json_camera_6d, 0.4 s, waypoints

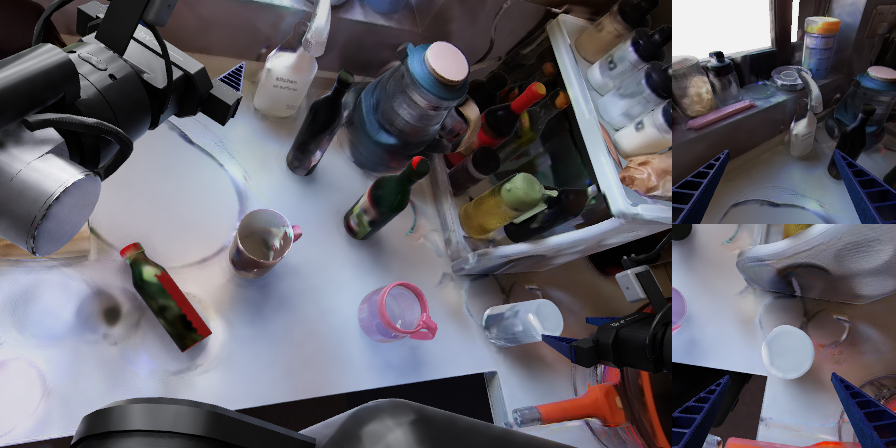R 370 165 717, -44 -2 90, 89 -16 43, 103. L -153 -205 509, 31 -63 72, 84 53 10, 103. Camera 709, 36 -35 -86
{"right": {"position": [0.370, 0.165, 0.717], "rotation": [-0.135, -0.987, -0.091, 0.888, -0.161, 0.432], "gripper": 0.103}, "left": {"position": [-0.153, -0.205, 0.509], "rotation": [0.444, -0.571, -0.691, 0.842, 0.529, 0.103], "gripper": 0.103}}

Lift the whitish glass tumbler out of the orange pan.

{"right": {"position": [0.349, 0.167, 0.776], "rotation": [-0.133, -0.987, -0.089, 0.888, -0.159, 0.431], "gripper": 0.102}, "left": {"position": [-0.153, -0.205, 0.509], "rotation": [0.444, -0.571, -0.691, 0.842, 0.529, 0.103], "gripper": 0.103}}
